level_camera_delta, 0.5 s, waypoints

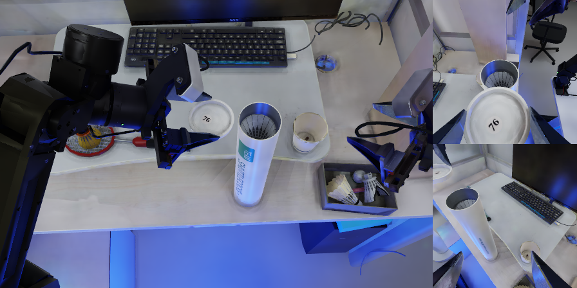R 215 491 265, -68 47 56, 64 2 77, 70. L -16 490 278, 87 48 14, 18 -2 -98, 66. Camera 909, 0 90 43, 100 1 0

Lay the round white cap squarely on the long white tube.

R500500500500500500501 L552499508501500499459
